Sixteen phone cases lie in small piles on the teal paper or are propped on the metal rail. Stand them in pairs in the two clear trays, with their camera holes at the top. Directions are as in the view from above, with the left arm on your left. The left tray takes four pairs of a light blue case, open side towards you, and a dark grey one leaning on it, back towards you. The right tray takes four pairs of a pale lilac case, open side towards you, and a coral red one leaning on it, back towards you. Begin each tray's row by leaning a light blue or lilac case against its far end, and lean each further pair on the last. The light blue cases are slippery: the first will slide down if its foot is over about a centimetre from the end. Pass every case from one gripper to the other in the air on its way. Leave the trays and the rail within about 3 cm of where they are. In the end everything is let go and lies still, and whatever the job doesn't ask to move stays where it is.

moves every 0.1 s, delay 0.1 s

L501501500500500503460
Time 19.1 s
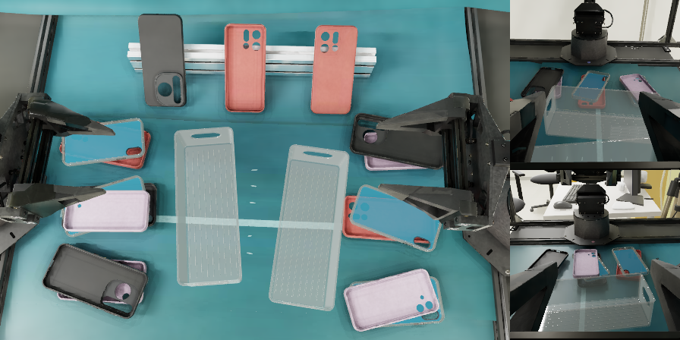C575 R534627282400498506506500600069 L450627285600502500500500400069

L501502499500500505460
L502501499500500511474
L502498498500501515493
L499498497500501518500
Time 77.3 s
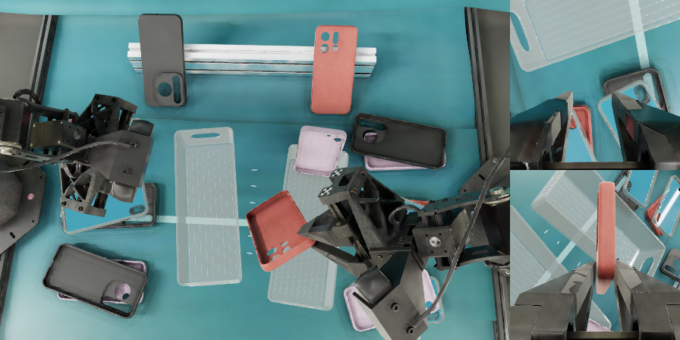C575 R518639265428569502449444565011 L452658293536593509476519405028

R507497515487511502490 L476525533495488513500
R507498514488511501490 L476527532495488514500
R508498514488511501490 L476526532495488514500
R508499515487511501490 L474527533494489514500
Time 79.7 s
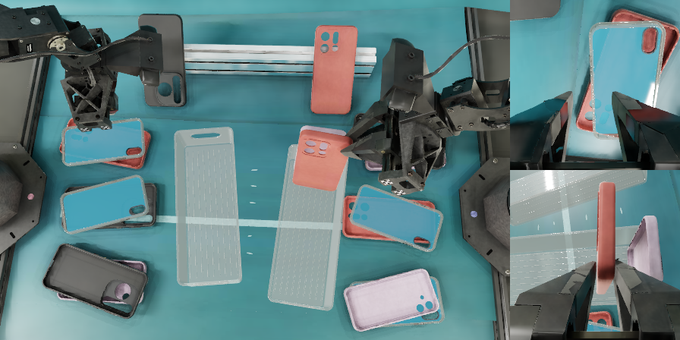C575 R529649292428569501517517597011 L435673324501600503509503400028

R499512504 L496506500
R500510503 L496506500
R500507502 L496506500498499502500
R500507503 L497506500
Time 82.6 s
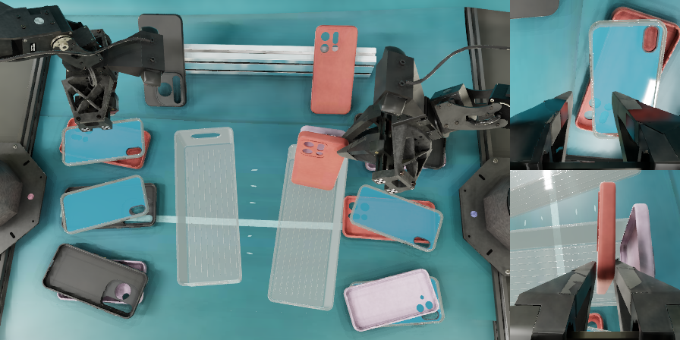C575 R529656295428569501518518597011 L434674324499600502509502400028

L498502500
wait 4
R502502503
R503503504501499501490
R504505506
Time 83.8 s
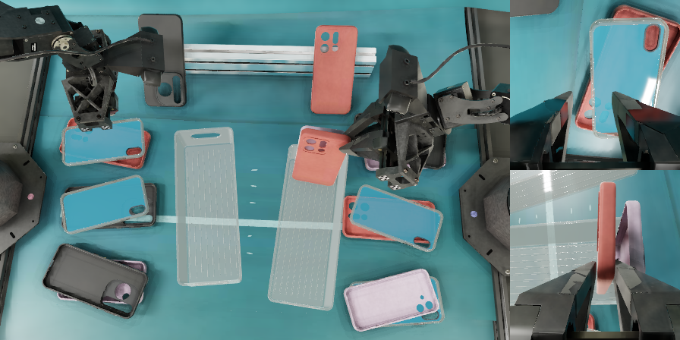C575 R530657297426567501515516598011 L434674324499600502509502400028

R501505503
R501506500
R501507500
R501506500
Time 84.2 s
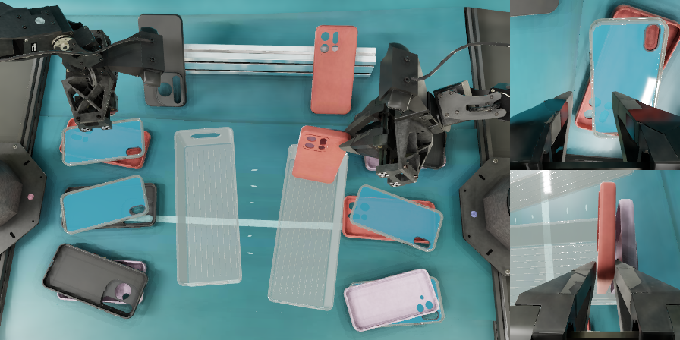C575 R530659298426567501515516597011 L434674324498600502509502400028

R500506500
R500506500
R500506500
R500505500
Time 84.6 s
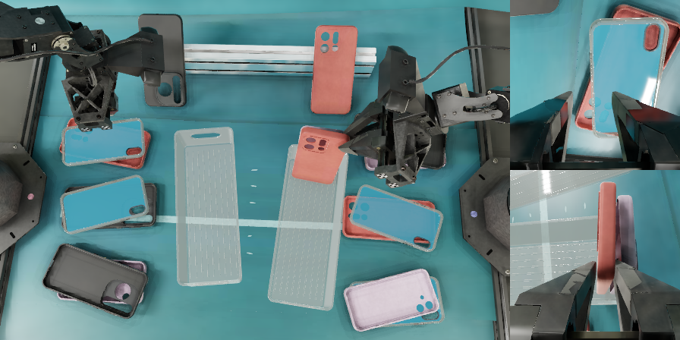C575 R530660298426567501516516597011 L434674324498600502510502400028

R501505500
R501506500
R501507500
R501507500
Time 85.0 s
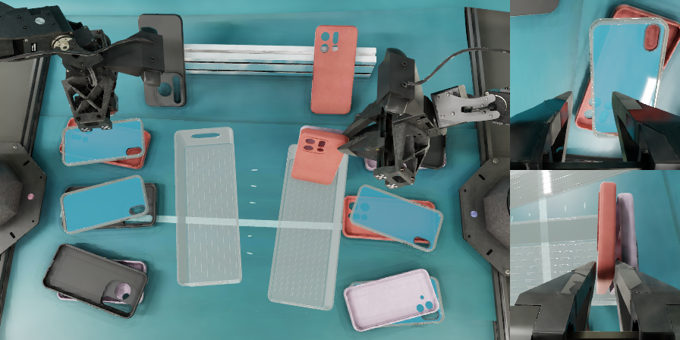C575 R530661298425567501515516598011 L434674324498600502510502400028

R500500500500500500490
R500500500
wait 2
L499502500
L499506500
L498507500
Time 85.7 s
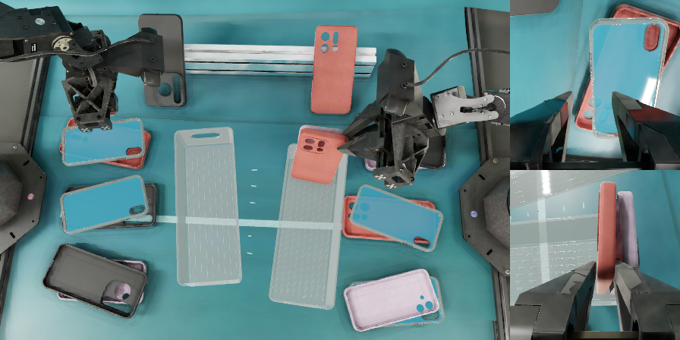C575 R530662298425567501515516598011 L433675324498600502510502400028

L498508499
L498508500
L498508500
L498508500
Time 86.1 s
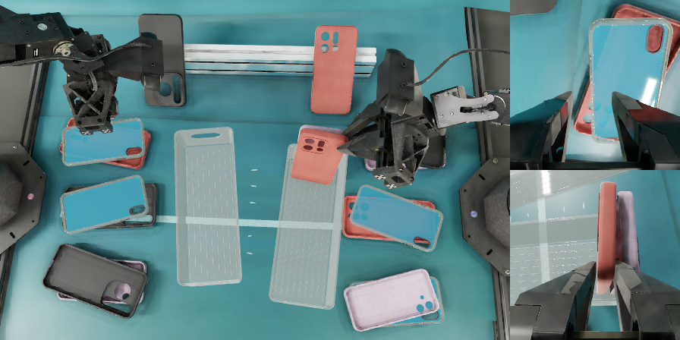C575 R530662298425567501515516598011 L433677324498600502510502401028

L498508500501500500500
L498508500
L498508500
L498508499
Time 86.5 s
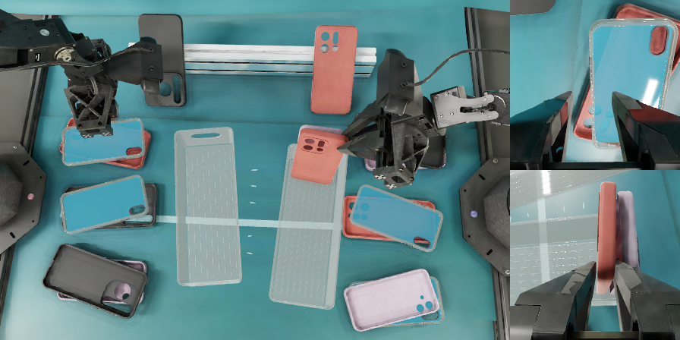C575 R530662298425567501515516598011 L432680324499600502510502401028

L497508500
L497508500
L498508501
L498508500
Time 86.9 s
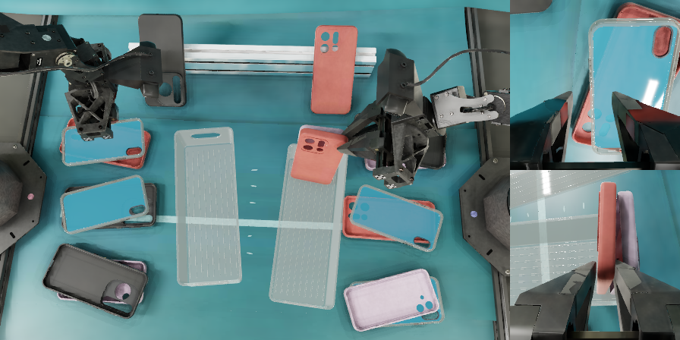C575 R530662298425567501515516598011 L431683324499600502510502401028

L497509499
L497508500501499500500
L497509500
L499506501
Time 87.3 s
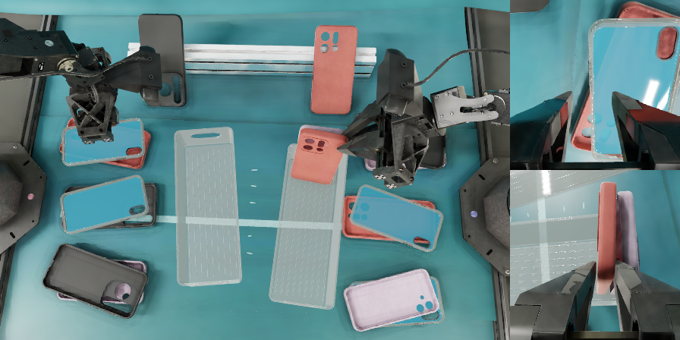C575 R530662298425567501515516598011 L430686323499600503510503401028

L499506500
L499507500
L500508500
L499508500
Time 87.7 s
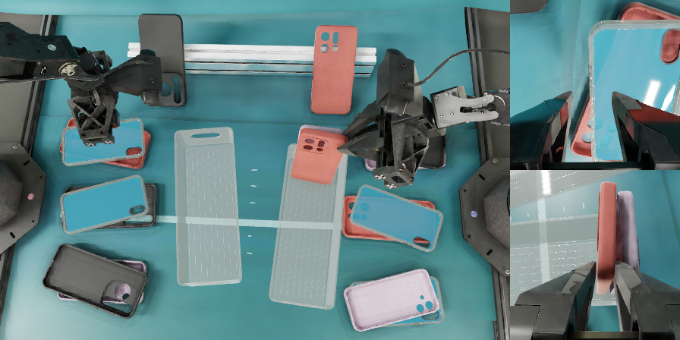C575 R530662298425567501515516598011 L430688323499600503510503401028

L500508500
L500507501
L499507500
L499506500
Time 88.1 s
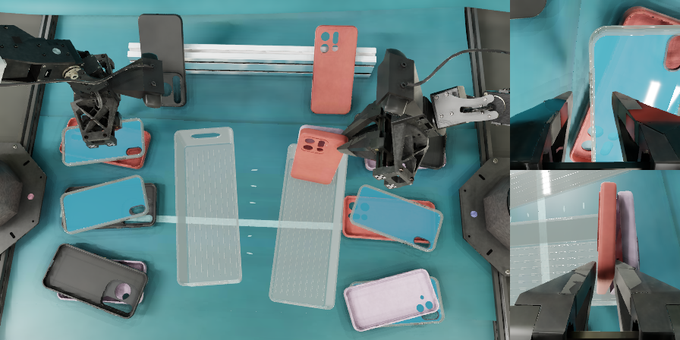C575 R530662298425567501515516598011 L430691324499600503510503401028

L499505500
L500504500
L500505500
L499505500
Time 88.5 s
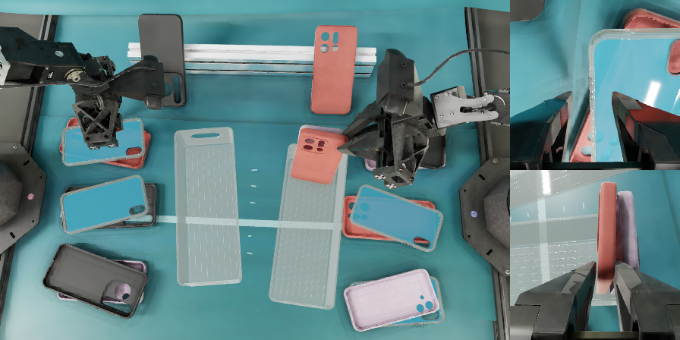C575 R530662298425567501515516598011 L430692324499600503510503401028

L500505500
L499505500
L500500500
hold
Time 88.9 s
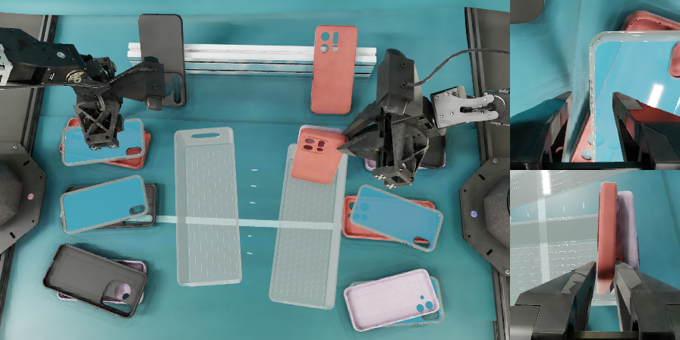C575 R530662298425567501515516598011 L430693324499600503511503401028

L501499501
L501498501
L501497501
L501496501
L502496501
L502497502
L503497502
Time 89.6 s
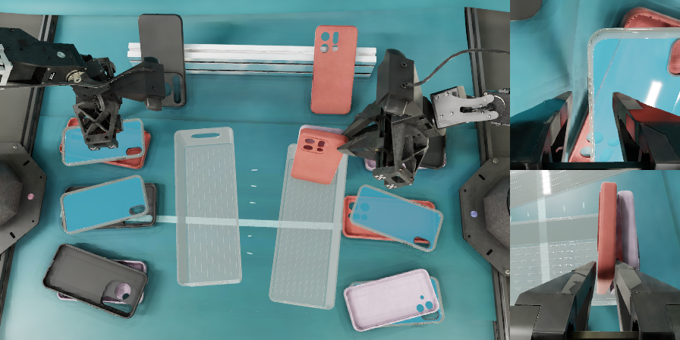C575 R530662298425567501515516598011 L430693323498600502511503401028

L503497502
R500500500500500500514 L503496502501500499471
R500500500500500500506 L503496502501500499471
L503496502501500499485
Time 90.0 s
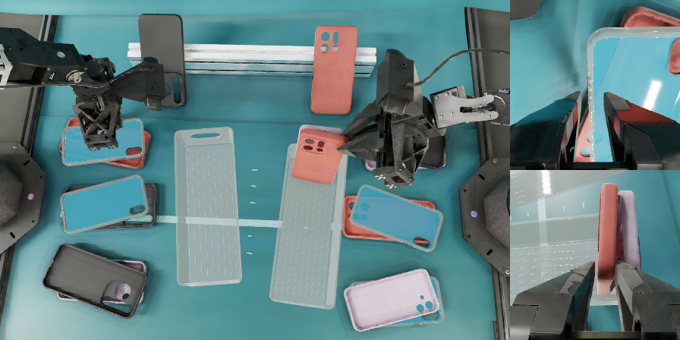C575 R530662298425567501515516598016 L430693323498600502510503401009

L503496502
R501499500 L503496502
R503497500 L503496502
R506494500 L503496502
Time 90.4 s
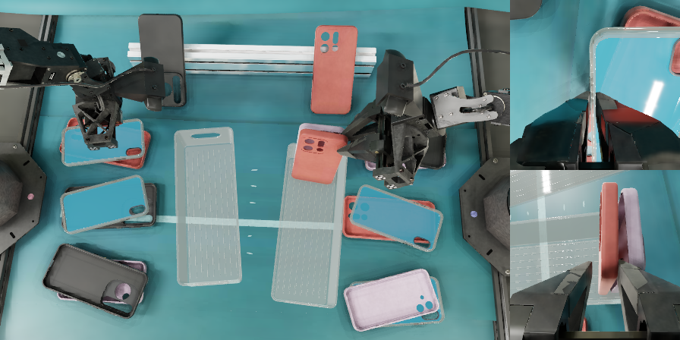C575 R530662298426567501515516598017 L430693323497600503510503401002

R508490501 L503496502
R511487501 L504493502
R513486501 L504490502
R513478503498503501500 L505477503501500497499
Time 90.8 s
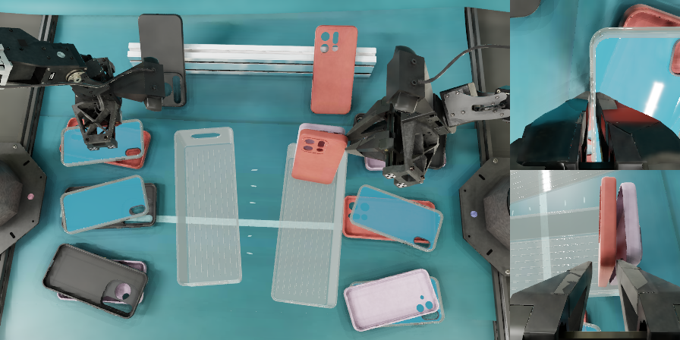C575 R533659298426567500515516598017 L429693323497600502511503401002

R514472506496504500500 L506465503502500497499
R502462513493508500500 L513456505502497494499
R489454521491511501500 L520451506503494491499
R479451524488512501517 L529453508504490487499
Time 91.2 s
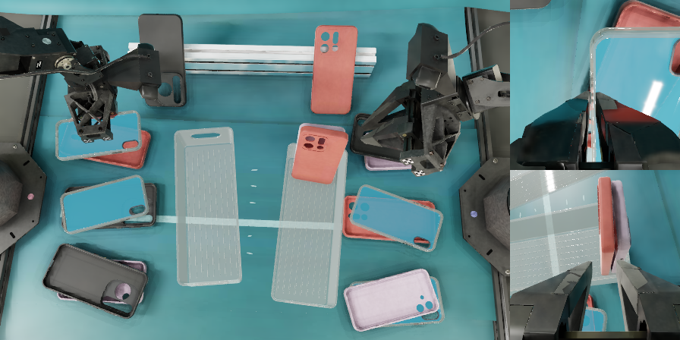C575 R536650300427568501522523595017 L431682324500600503513503401002

R475451526487513500517 L537455509505488484499
R474451527487514500510 L541457508505488482499
R473450527487514501500 L543456508506488481499
R473450527487514501500 L543455507506488481499
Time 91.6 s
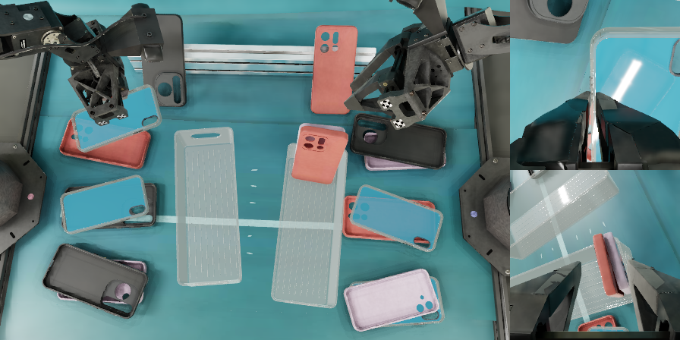C575 R527635308429570501538539584033 L442669327515598509530504405002

R473450527487515501500 L543455507506488481499
R473449526487514501500 L543455507506488481499
R473448526488514501500 L543454508506488481499
R475450525488514501500 L543453508507488481499
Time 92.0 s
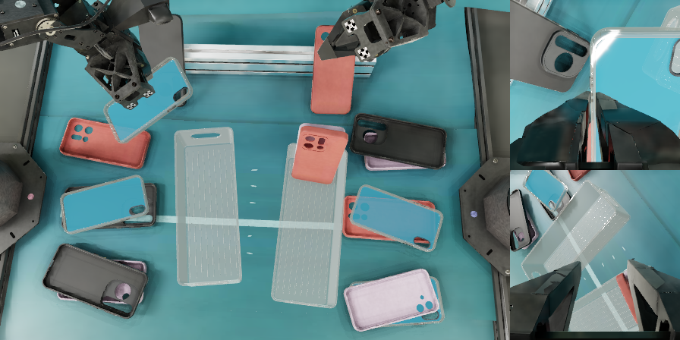C575 R516619318430571501554552566033 L456657331532593518548501412002

R477451524489513501500 L542454507507488481499
R483461518493509501500 L540457506507490482499
R489470512496506502500 L538460506506491484499
R494478507498504502500 L531467505505493487499
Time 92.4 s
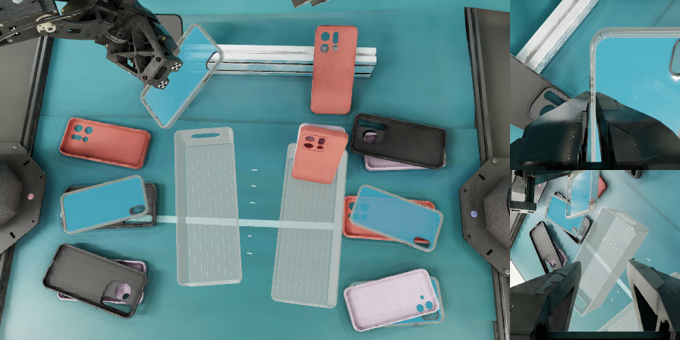C575 R508606326432573500563559550033 L469643334546583531562495422002

R497482504500502503500 L530468504505493488499
R499485502501501503500 L531467504505492487499
R500487501502501503500 L529468503505494488499
R500488500502500503500 L526471502505495490499
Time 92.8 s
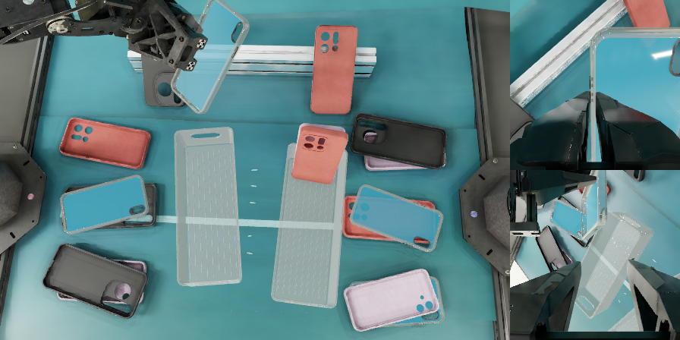C575 R507604327432573500565560547033 L478635336552576540570489430002

R500489500 L523473502505496491499
R500487500502500503500 L521476501505497492499
R500488501502501503500 L518478500504498492499
R500488500502500503500 L515481500503498494499
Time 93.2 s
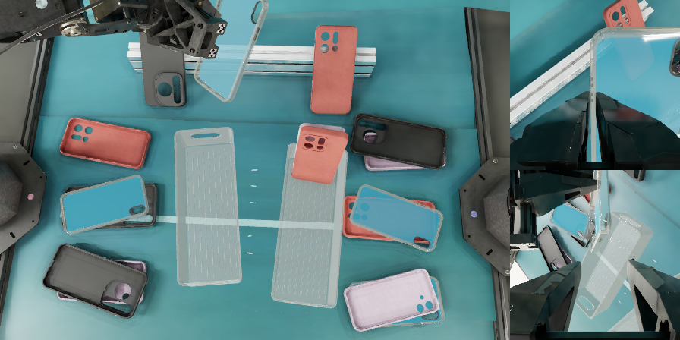C575 R507604327432573500565560547033 L484629338555570546574485435002

R500488500502500503500 L512483499503499495499
R500488500502500503500 L510485499503500496499
R500489501 L511484498503500495499
R500488500502500503500 L511484498503499495499
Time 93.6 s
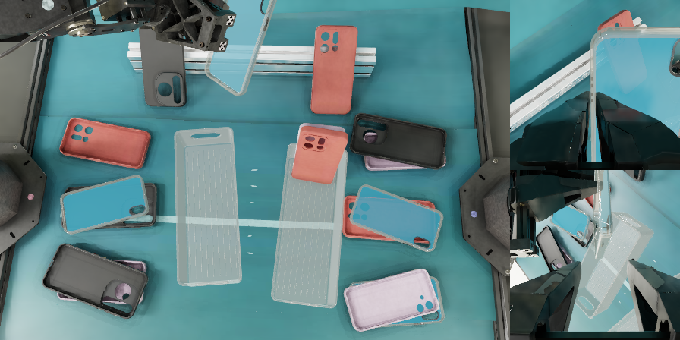C575 R507604327432573500565560547033 L487626339556567549576483437002

R500489500 L512485497503500495499
R500490500 L509486498502500496499
R500491500 L508487497502501497499
R501491500 L506489497502501498499
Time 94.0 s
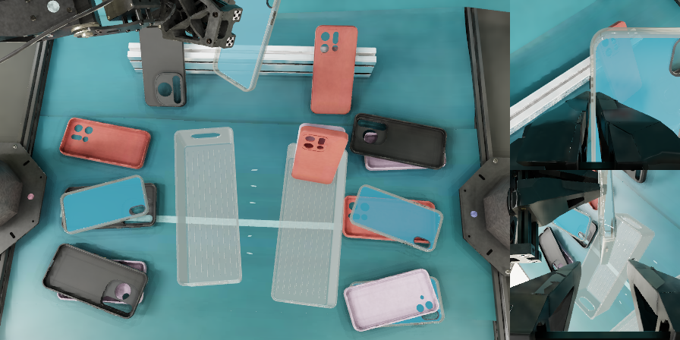C575 R507603327431573501564560547033 L489624339557565551576481438002

R500491500 L505491497502502498499
R501492500 L505490497502502498499
R501492499 L505490497502501498499
R501493500 L504490497502501498499
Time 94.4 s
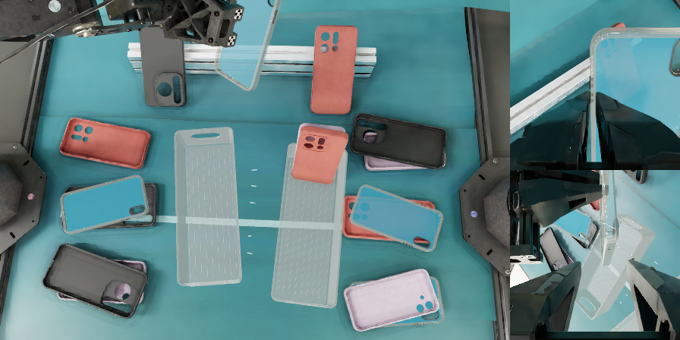C575 R507603327431572501564561547033 L489624339557564551577481439002

R501493499 L504491497502501498499
R501492500 L504490496502502498499
R501493499 L505491496502502498499
R501493499 L504490496501502498499
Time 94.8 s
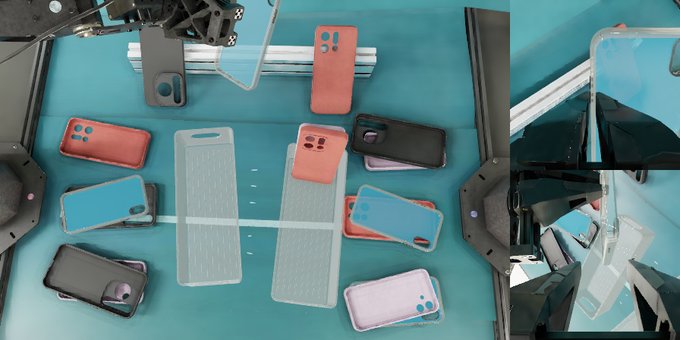C575 R507603327431572501564561547033 L489624340557564551577481439002

R501494499 L504490495501502498499
R500493500 L504490496502502498499
R500493500 L504490497502502498499
R501494499 L504490497502502498499
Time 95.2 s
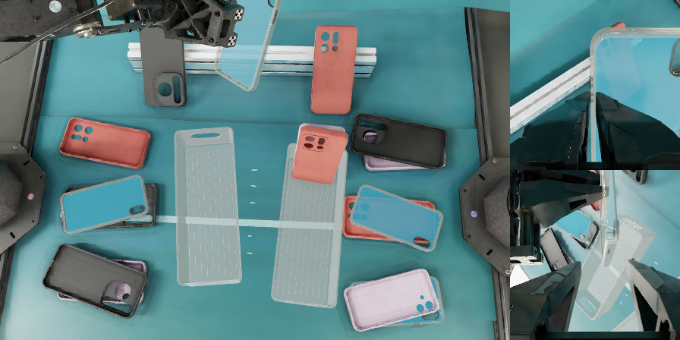C575 R507603328431572501564561547033 L489624339557565551577481439002

R501494499 L504490497502502498499
R501494499 L504490496502502498499
R501494499 L504490497502501498499
R501493499 L504490497502501498499
R501494499 L504490497502502498499
R501494499 L504491497502502498499
R501494499 L504490497502502498499
R501495499 L504491497502502498499
R501495499 L504491497502502498499
R501494499 L504491497502502498499
R501494499 L504491496502502498499
R499498500 L504491497
R496502502501499502500 L504491497
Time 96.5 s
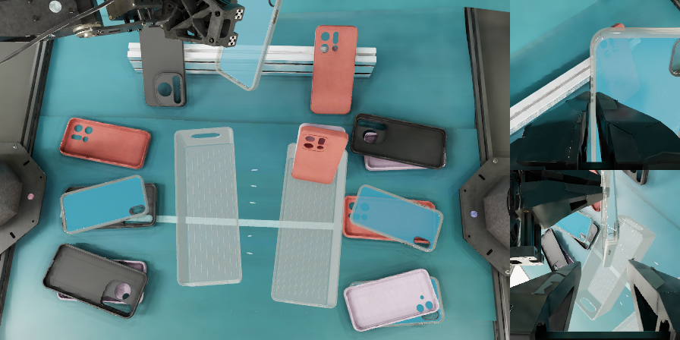C575 R506603328431572501564561547033 L490624339557564551577480439002

R493507502502498502500 L503491497
R492513503 L504491497
R492515503500499500500 L504491497
R492514501 L503491497
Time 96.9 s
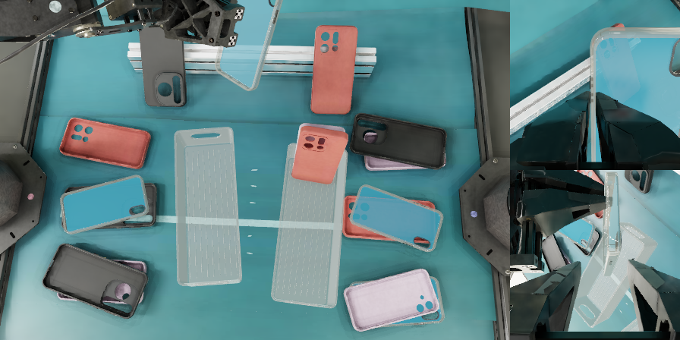C575 R505604329429570502562561549033 L490624339557564551577480439002

R492512499 L503490497
R493511497 L503491497
R493510496 L503491498
R492511495 L503491497
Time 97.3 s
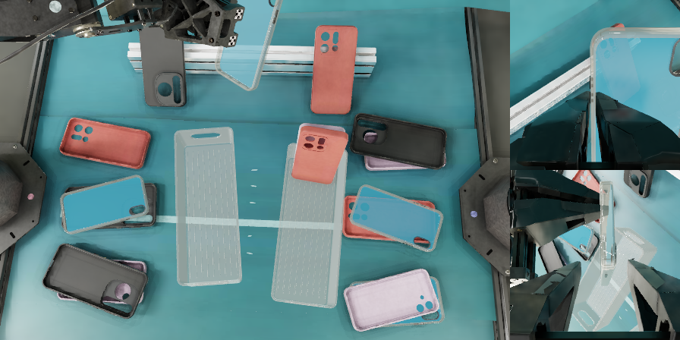C575 R502607330428570502562562549033 L490624339557564551577480439002

R492511495 L504491497
R495509496 L503491497
R497506496 L503491497
R499505497 L503491497
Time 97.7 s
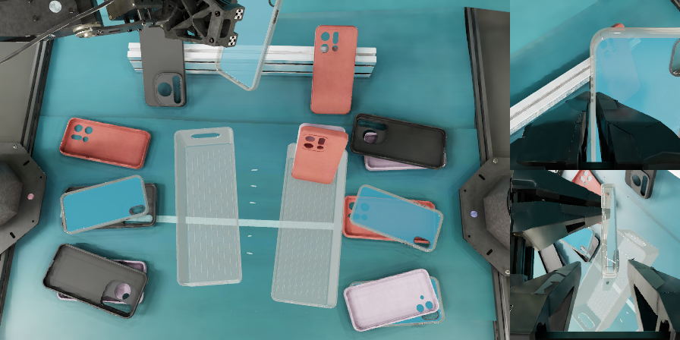C575 R501608330428570502562562549033 L490624339557564551576480439002

R499505497500498499467 L503490496502502498499
R499504497500499500467 L503491497
R499505496499499499481 L504491496502502498499
R498504495499499499490 L503491497
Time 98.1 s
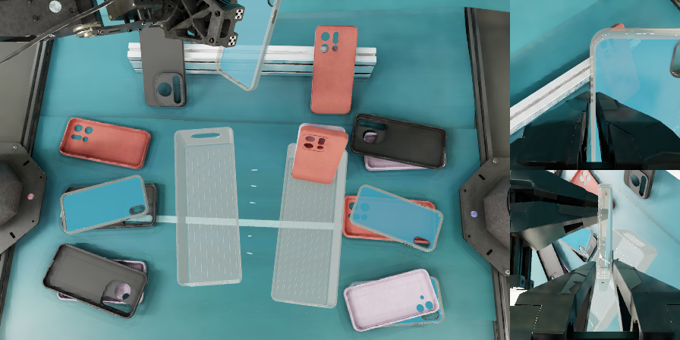C575 R501609330429570502562561549011 L490624339557564551577480439002

R498503495499499499490 L504490496502502498499
R498503495499499500490 L504491496
R498504495 L503490497
R499504495 L503490497
R499504496 L504491496
R498503495 L504491496502502498499
R498503495 L504491497
R498503495 L504490497502502498499
R498503495 L504491496
R499504495 L504491497
R498504494 L504491497
R498503495 L504491497
R498503495 L504489497502501498499
R498503495 L503490497502501498499
R498503495 L503491497502502498499
R498503495 L504491497502502498499
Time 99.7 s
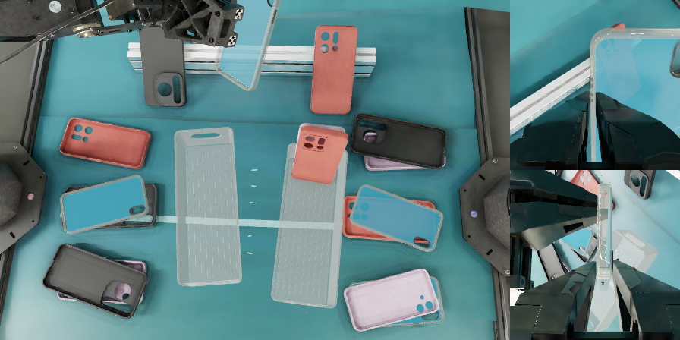C575 R501609330428570502562562549011 L490624339557564551577481439002

R499503495 L504491497
R499503496 L503492497
R498503495 L504492497
R499503495 L504491496502502498499
R499503496 L504492497
R499504495 L504491497502502498499
R498503495 L504491496502502498499
R498503495 L504492496
R499503495 L504491497
R499503495 L504492497
R498503495 L504492497501501498528
R499503495 L504491497502501498528
R499503496 L503492497501501498519
R499502496 L503492496
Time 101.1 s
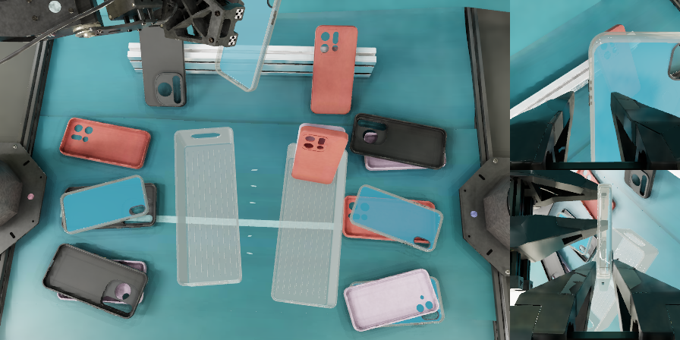C575 R501609330428570502562562549011 L490624339557564551577481438027

R499502496 L503493498
R499502496 L503492497
R499502496 L503494498
R499502496 L503493497
R499502496 L503493497
R499502498 L499490495
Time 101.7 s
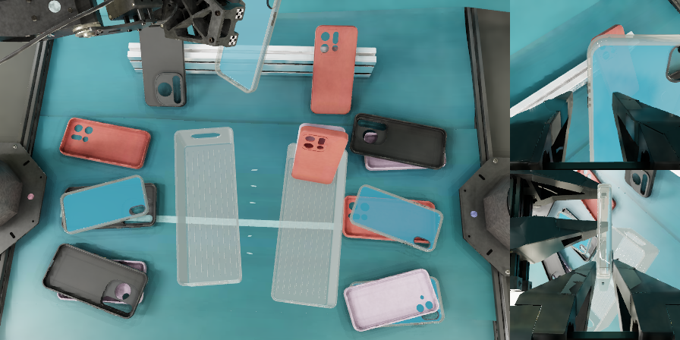C575 R501609330429570501561562549011 L490623339557564551576480439028

L495487493
L486480485502502499500
L478474479502503499500
R499503499502498500490 L471481472501506502500
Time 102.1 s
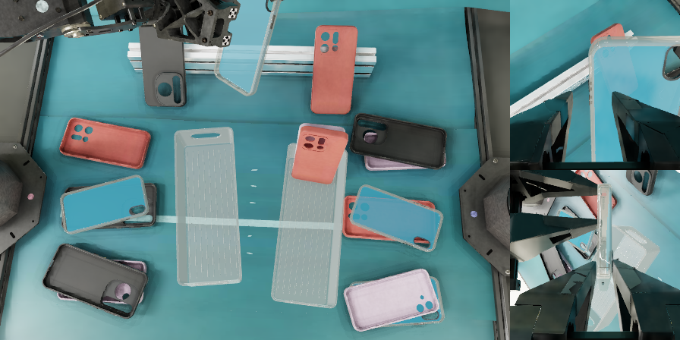C575 R500609329429570501561562549011 L487620337558564551576480438028

R498504497503497500490 L469491470501508505500
R497504495504496500490 L471498473500508506500
R494507493505494500490 L473503472500509506500
R493508491507492501490 L472508471500511507500
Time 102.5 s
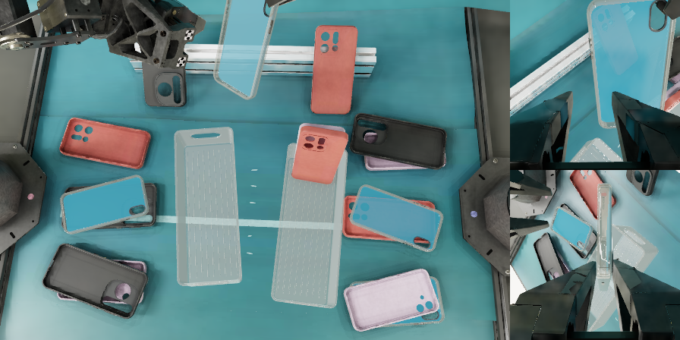C575 R500611328429570500559560554011 L477617328558567547572485432028

R492510489508491500490 L471511469501512508500
R494507492506494500490 L479509477500509506500
R494508491506493500490 L480510475500509506500
R493511490508491501490 L478513473500510508500
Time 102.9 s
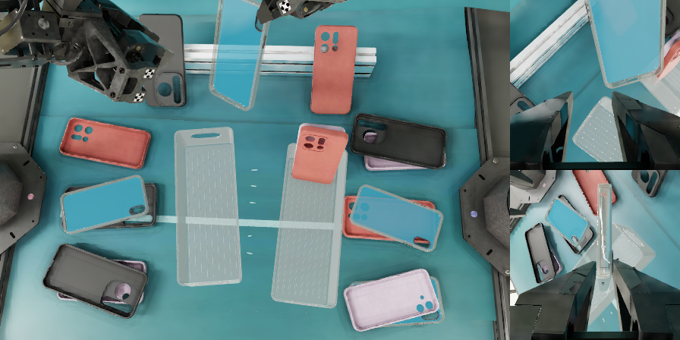C575 R498615324428570499553555564011 L468620319557571540564490424028

R491513488510489501490 L475516468500512510500
R493509491506493500490 L483511477500509507500
R493508491506493501490 L483512477500509507500
R492510490508491501490 L480515473501510508500
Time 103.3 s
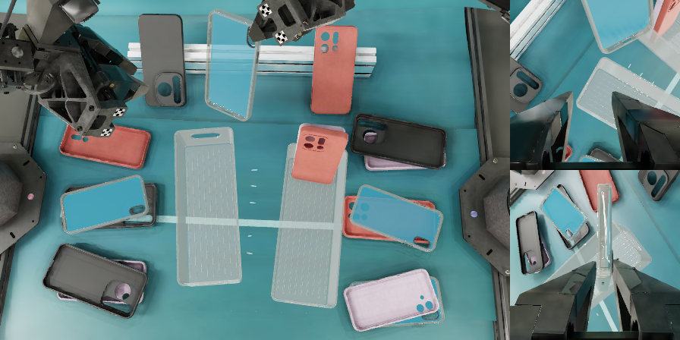C575 R496619320428569498545549575011 L461624310555577533556496417028

R490514487509490500490 L477518469501512509500
R489513486509489500490 L478520466500514510500
R489515485510489500490 L478521467500513511500
R489514487510489501490 L479522468500513511500
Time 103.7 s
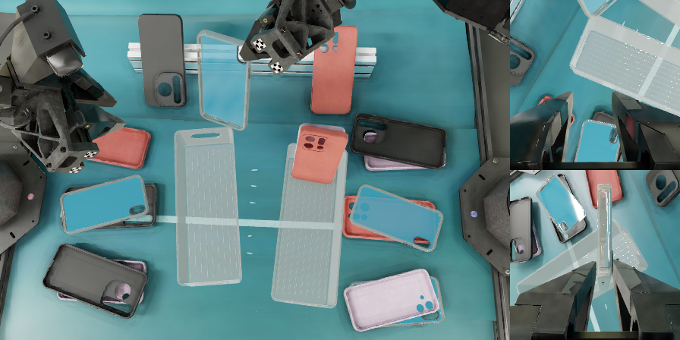C575 R493624315428569496534540585011 L453629300551582526544501410028

R490514487510489501490 L480523467501513511500
R489513486510489501490 L481523467501513510500
R490513487509489500490 L483523468501513510500
R490513486509489501490 L484524468500513510500
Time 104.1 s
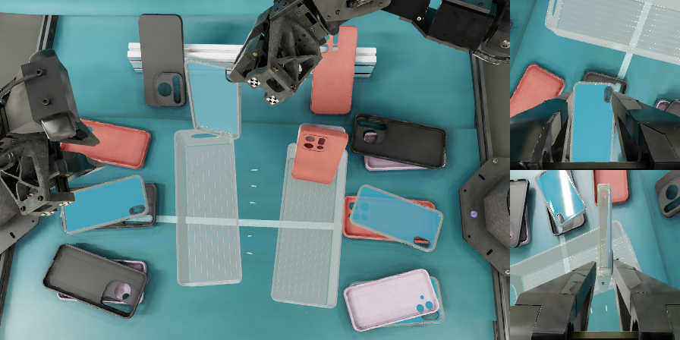C575 R490630310428569494520529593011 L445637288544588519529506405028

R490514487510489501490 L485525468500513511500
R490513487509490501490 L486525469500512511500
R490514488508490500490 L487527468501512511500
R491514489508491500490 L488529468501513511500
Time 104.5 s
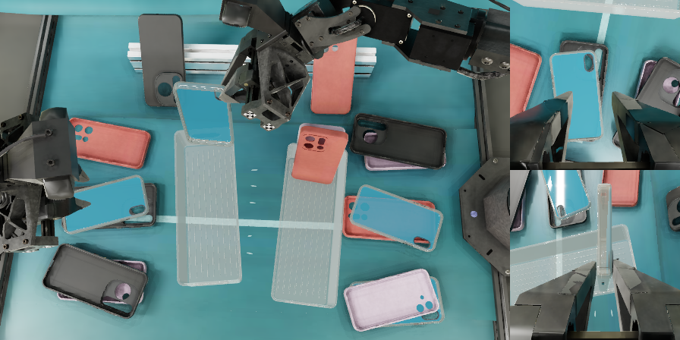C575 R488635306428569492507518598011 L440644278537592512514508401028

R492514491508492501490 L489529468501513511500
R494515495506494501490 L491529469501512511500
R496517498503496500490 L492530468501513511500
R497516501502497500490 L492530469501513511500
